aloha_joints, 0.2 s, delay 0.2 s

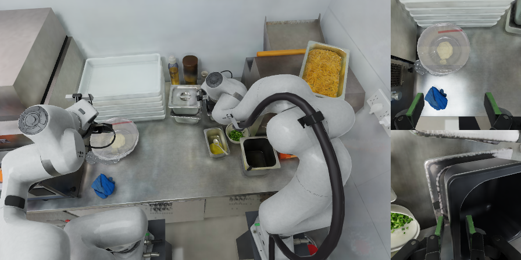R joints 4 15 14 -122 -42 147 -35, 611 -163 166, 35 -22 -91, 93 1 36, 37. L joints 6 -62 7 -160 2 126 11, 345 376 395, 47 1 -89, 0 -100 -1, 91. Camera -123 23 1099, 53 -3 -85, -8 -100 -2
[0.104, -1.086, 0.124, -2.798, 0.041, 2.192, 0.199, 1.00, 0.066, 0.266, 0.244, -2.137, -0.739, 2.560, -0.619, 0.41]

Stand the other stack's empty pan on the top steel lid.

[0.104, -1.086, 0.124, -2.798, 0.041, 2.192, 0.199, 1.00, 0.071, 0.264, 0.232, -2.145, -0.742, 2.588, -0.611, 0.40]
